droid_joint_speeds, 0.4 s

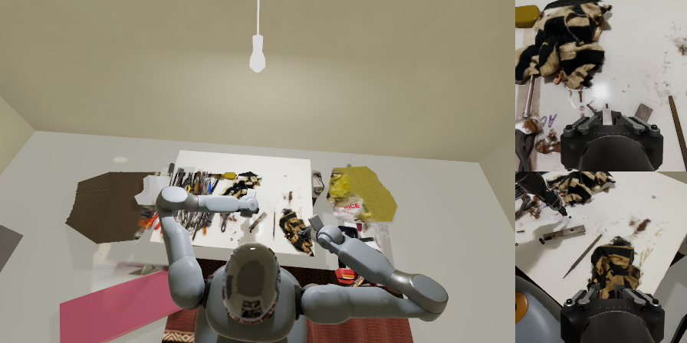R joints 43 6 -100 132 91 -41 17, 377 -210 135, 40 30 -87, 59 -81 0, 24. L joints -25 -63 86 -99 -146 10 -57, 509 51 39, 34 -3 -94, -10 -99 0, 15. Camera -120 -14 1376, 56 3 -83, 8 -100 1

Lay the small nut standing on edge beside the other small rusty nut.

[0.00, 0.00, 0.00, 0.00, 0.00, 0.00, 0.00, 0.76, 0.12, -0.12, -0.02, 0.17, -0.08, -0.20, -0.08, 0.85]
